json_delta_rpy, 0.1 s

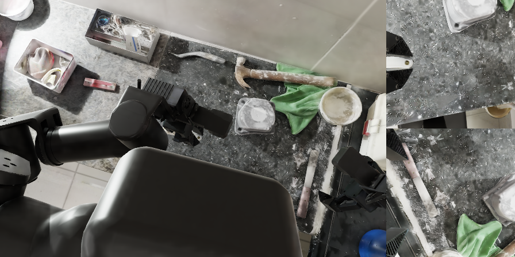R 270 -321 128, 18 21 -96, 92 -38 9, 98. L 265 45 112, -6 -28 -96, -99 10 3, 18. Camera 107 1 977, 20 7 -98, 32 -95 0

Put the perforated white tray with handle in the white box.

{"right": {"grip": 0.97}, "left": {"position": {"x": 6.5, "y": 27.9, "z": 0.6}, "rotation": {"roll": 0.9, "pitch": -0.2, "yaw": 5.6}, "grip": 0.00}}
